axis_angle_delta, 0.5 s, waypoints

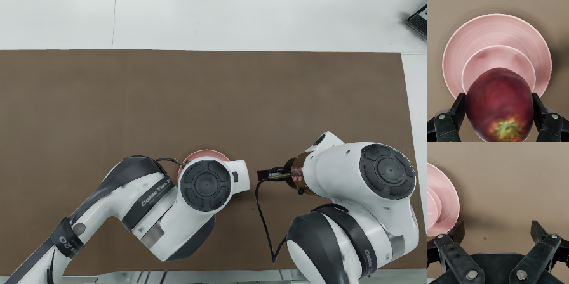R 473 -190 154, 0 8 -100, 7 -99 -8, 87. L 456 12 124, 0 1 -100, -58 -81 0, 73. Camera 469 5 759, 15 -2 -99, 0 -100 2

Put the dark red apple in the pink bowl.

right position: 0.0 0.1 0.0; rotation: 0.99 -0.01 0.15 0.2
left position: -0.5 0.3 -5.9; rotation: 0.21 0.29 -0.93 0.3; gripper: 3.4
